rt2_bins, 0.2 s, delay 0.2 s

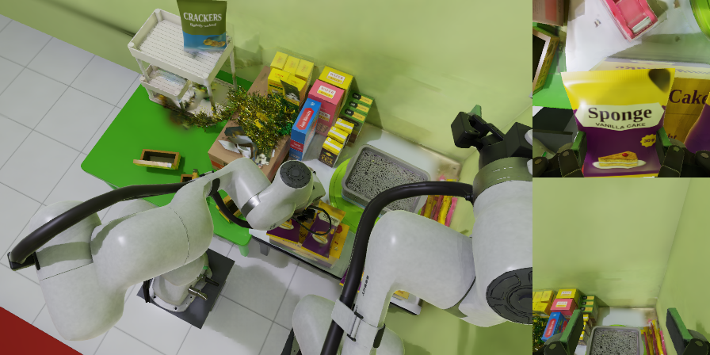R 370 -290 742, 91 0 -42, -1 -100 0, 91. L 242 -5 180, 1 0 -100, 14 -99 0, 72. Camera -68 -78 1239, 35 17 -92, 43 -90 0

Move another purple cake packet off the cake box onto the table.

0 128 128 128 128 128 128 0 128 128 141 128 128 128 53
